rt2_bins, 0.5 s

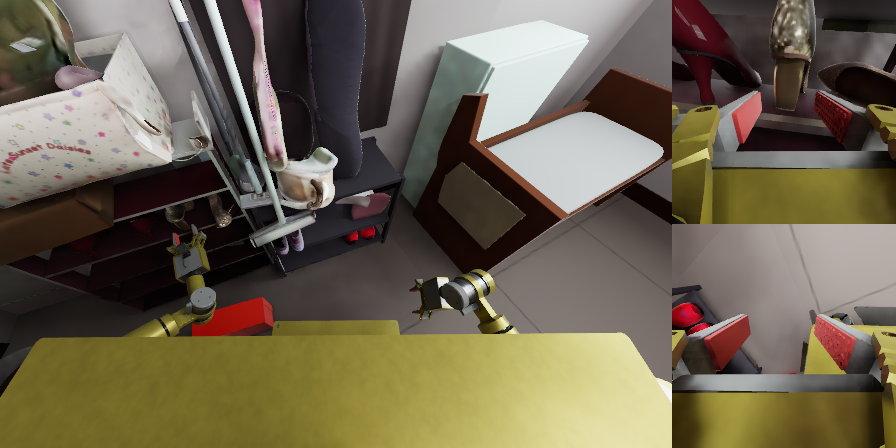R 298 -298 -288, 13 16 -98, -99 3 -13, 71. L 522 568 -138, 87 49 -6, 49 -87 7, 60. Base. Camera 63 -2 596, 55 0 -83, -1 -100 0

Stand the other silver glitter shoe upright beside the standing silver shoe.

0 128 128 128 128 128 128 35 112 114 129 109 115 130 72 128 128 128
